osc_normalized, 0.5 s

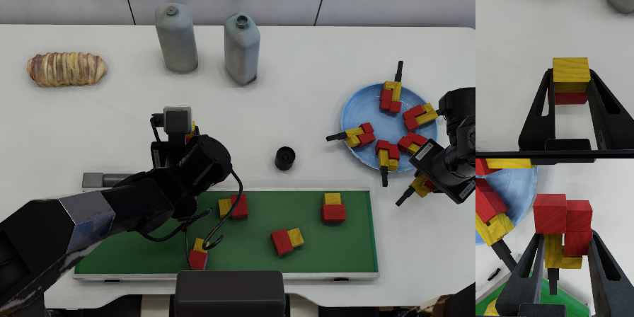R 262 -358 65, 8 -4 -100, -71 -70 -3, 35. L 346 81 83, 84 1 -54, 3 -100 2, 28. Camera 1 2 865, 35 -2 -94, 0 -100 2

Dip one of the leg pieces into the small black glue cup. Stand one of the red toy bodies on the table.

[-0.080, -0.048, -0.078, -0.050, -0.011, 0.181, 1.00, 0.074, -0.059, -0.061, 0.018, -0.140, -0.010, 1.00]
